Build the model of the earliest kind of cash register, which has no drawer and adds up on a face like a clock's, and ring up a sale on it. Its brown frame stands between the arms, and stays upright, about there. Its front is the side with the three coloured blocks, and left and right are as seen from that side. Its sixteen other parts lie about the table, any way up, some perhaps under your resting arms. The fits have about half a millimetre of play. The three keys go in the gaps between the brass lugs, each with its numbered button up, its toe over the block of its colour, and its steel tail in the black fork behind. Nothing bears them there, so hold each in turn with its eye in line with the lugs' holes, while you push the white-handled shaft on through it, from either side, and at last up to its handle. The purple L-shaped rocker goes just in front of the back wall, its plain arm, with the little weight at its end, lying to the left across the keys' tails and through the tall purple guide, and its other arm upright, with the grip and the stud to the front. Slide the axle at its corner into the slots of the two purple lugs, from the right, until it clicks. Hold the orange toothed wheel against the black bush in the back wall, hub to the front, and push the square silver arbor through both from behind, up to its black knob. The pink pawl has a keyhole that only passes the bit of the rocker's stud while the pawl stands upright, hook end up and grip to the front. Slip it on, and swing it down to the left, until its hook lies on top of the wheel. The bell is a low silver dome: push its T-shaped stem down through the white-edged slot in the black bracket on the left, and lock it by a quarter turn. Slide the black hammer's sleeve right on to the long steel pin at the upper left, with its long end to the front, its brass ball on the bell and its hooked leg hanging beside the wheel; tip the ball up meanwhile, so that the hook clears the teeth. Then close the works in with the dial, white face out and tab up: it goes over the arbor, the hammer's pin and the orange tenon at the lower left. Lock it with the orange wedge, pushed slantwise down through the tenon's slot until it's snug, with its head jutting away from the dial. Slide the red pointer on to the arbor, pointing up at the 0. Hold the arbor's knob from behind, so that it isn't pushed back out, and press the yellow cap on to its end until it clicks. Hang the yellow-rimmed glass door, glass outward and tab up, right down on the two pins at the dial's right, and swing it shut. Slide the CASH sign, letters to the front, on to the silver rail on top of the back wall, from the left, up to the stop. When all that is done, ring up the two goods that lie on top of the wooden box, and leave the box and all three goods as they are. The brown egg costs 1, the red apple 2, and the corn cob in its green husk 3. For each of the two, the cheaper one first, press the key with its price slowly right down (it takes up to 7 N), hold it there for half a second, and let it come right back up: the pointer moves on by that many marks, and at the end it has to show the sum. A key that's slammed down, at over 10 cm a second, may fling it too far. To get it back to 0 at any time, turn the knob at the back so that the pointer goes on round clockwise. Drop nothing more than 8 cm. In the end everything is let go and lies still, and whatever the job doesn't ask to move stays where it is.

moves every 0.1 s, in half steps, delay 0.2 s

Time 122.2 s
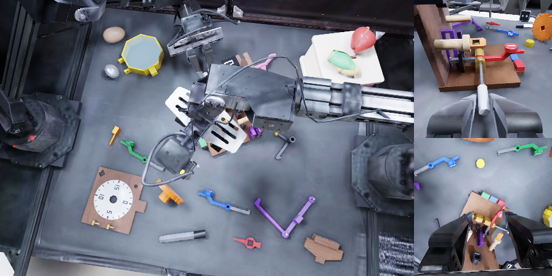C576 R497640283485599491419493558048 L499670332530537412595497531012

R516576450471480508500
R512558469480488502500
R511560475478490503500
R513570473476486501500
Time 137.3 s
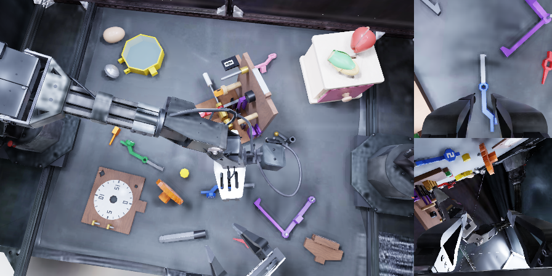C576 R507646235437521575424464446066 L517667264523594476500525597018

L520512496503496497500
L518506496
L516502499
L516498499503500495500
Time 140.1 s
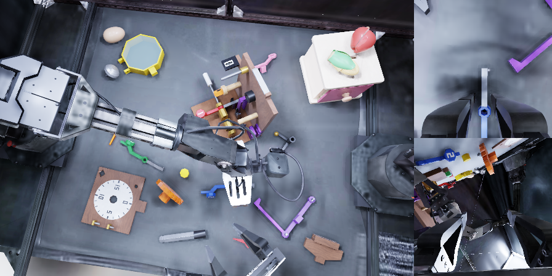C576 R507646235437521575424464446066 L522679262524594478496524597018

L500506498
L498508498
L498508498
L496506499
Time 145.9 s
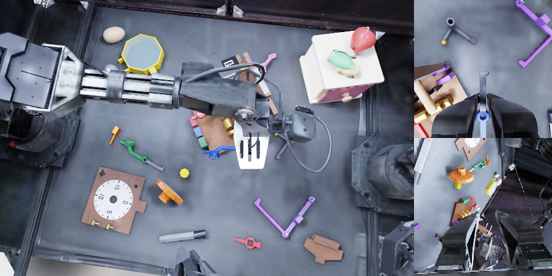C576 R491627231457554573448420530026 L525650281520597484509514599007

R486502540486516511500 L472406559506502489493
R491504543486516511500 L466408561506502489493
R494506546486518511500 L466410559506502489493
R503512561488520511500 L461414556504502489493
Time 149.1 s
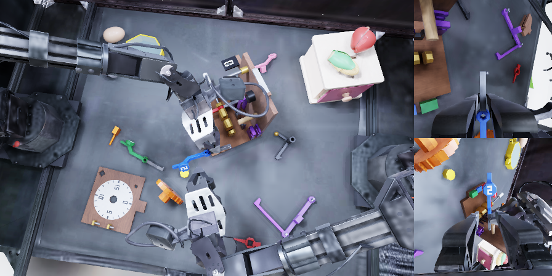C576 R496647267479563575480422560025 L506652279545574451483561577007

L502498491
L503494497
L504494499
L504490501
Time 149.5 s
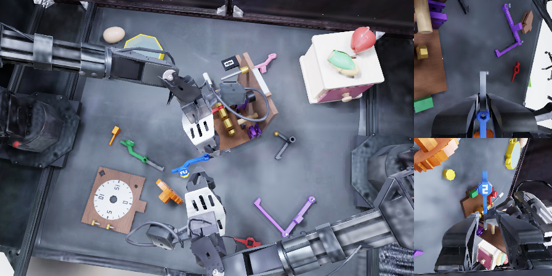C576 R496647267480563575480422560025 L506654277544574449482562576007

L504492501
L505492503
L503492503
L503492503
L502492502
L502492502
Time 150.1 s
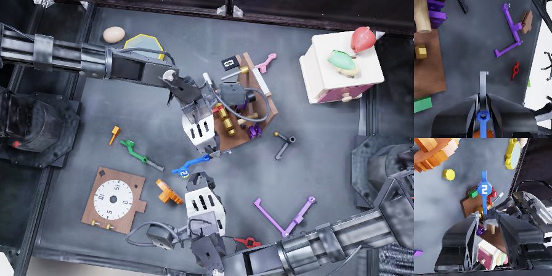C576 R496647267479563575480422560025 L506653277544574449481563575007

L502494500
L502494502
L502496502
L502494502
L502496502
L502496502
L500496500
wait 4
R497504505
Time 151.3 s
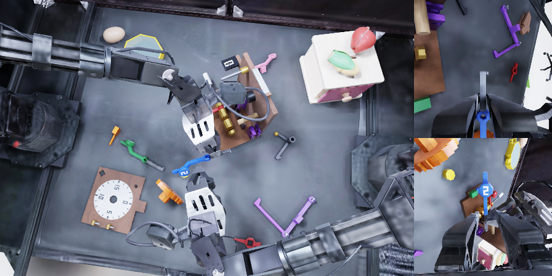C576 R496647267479563575480422560025 L506653277544574449482563575007

R496508509
R492520520
R492524528498500498500
R493526526
R495526524
R498526519
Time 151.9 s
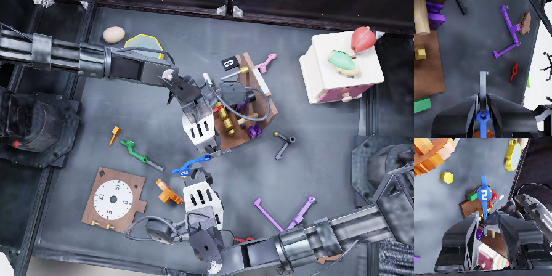C576 R494648269478563574481423560025 L506653277544574449482563575007

R498526517
R499524513
R499526513
R501528512
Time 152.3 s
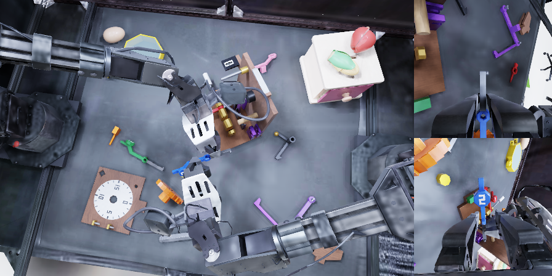C576 R493649272478564574481423561025 L506653277544574449482563575007

R501530512
R499528515
R500526508
R501522506
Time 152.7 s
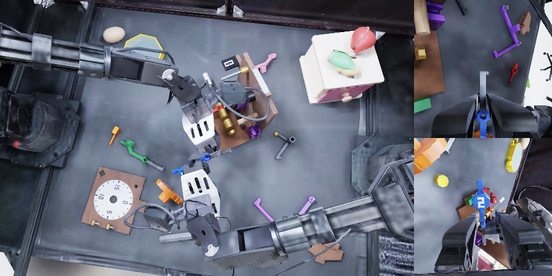C576 R493651274478564574481423561025 L506653277544574449482563575007

R503522503
R502522502
R502520502501502496474
R503518503501502496474
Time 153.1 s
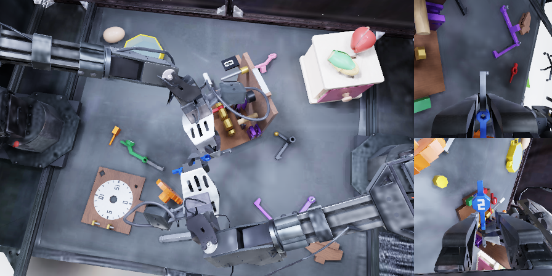C576 R492651275478564574481423561025 L506653277544574449482563575007

R503514503501502496488
R500510502500500498494
R500508502500500498494
R500506500500500498494 L501500496
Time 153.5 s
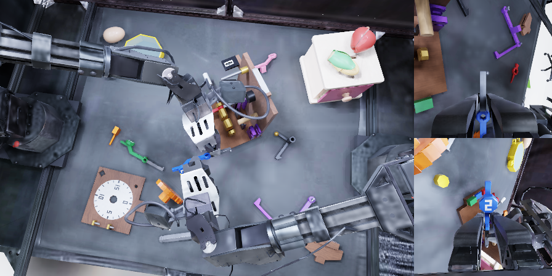C576 R493653275479563574481423560007 L506653278545574450482563576007

R502506500 L501500496
R500504500 L501500496
L501500496
L501500496
R500504500 L501500496
L499500496
hold
hold
hold
hold
hold
hold
hold
R502504502
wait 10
R500502502498502500514
R500504502498502500508
hold
R498492498 L499506516
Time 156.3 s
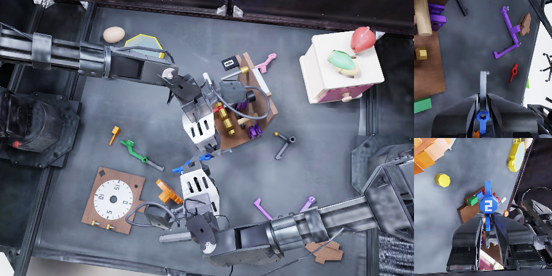C576 R493654275480564574480423561013 L506652277544573448481564575007

R497490497 L503506522
R497492497 L502502520
R499494496 L503502514
R500496498 L502500508
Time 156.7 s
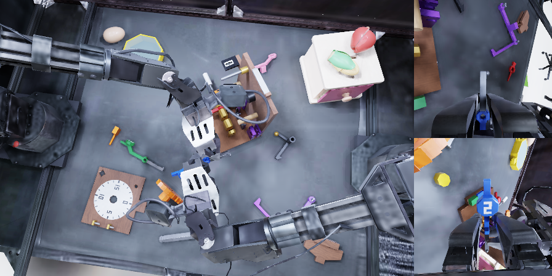C576 R493655276481564574480424561015 L506652276544573448482564575007

R498496502
hold
hold
hold
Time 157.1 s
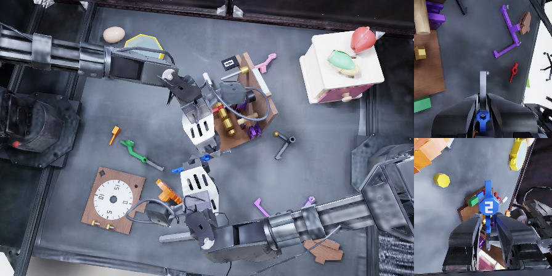C576 R493655276480564574480423561015 L506653277544574449482563575007

R502498502
R502498502
R500496500
hold
R500496502
R500496500
hold
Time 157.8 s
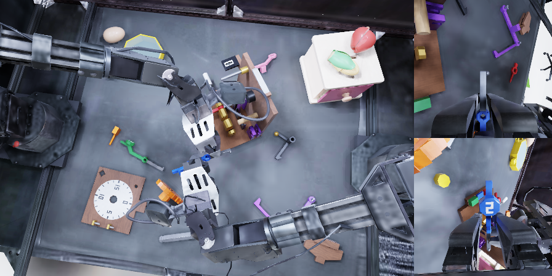C576 R493655276480564574480423561015 L506653277544574449482563575007

hold
hold
R500500500500498500485
R500498500500500500485
R500498500500500500495
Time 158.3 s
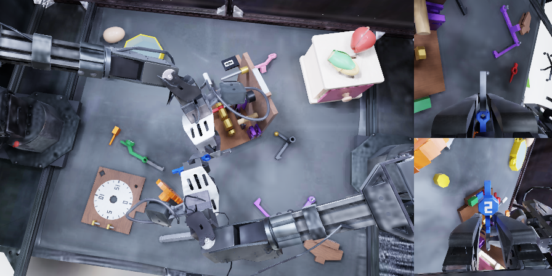C576 R493655276480564574480423561010 L506653277544574449482563575007

R500498502500500500495
R500500500500500500495
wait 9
L502500500500500500514
L502500500500500500512
L500500500500500500509
hold
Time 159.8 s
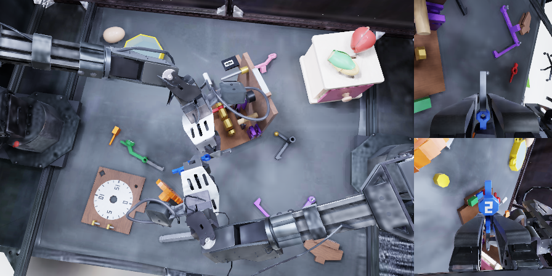C576 R493655276480564574480423561006 L506653277544574449482563575013

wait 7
L495492505
L490484510
L482468522
L476456530
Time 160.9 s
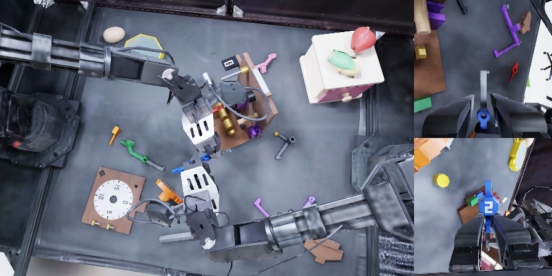C576 R493654276480564574480423561006 L506652278544574449482563575018

L475458526
L478470519
L476482524496494501500
L476490532492486502500
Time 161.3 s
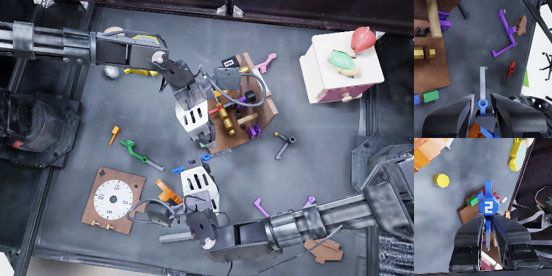C576 R493654276480564574480423561006 L503646282545573449482563576018

L470494551487476505500
L465494565481470506500
L469498554485476505500
L473504553481474506516
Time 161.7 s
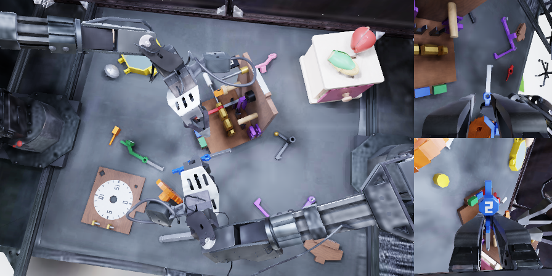C576 R493654276480564574480423561006 L500643289549571450475567570018

L473512553477474507516
R497484513503500497495 L479524562473470510510
R491468524507502496495 L483534565472468510500
R484450540513504493495 L489544554472472510500
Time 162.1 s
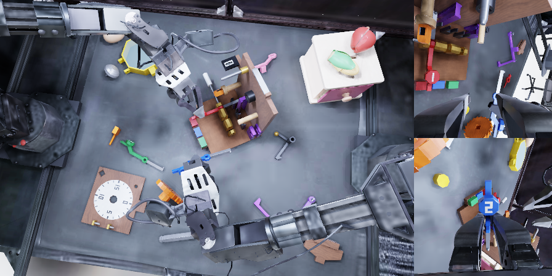C576 R493654276480564574480423561006 L496642300556567450463573557033

R478436552515504495495 L491552545472476510500
R480442551515506495495 L495546536475482509500
R488460556508506490495 L494550540472480510500
R493478555502504483495 L496554546468476511500
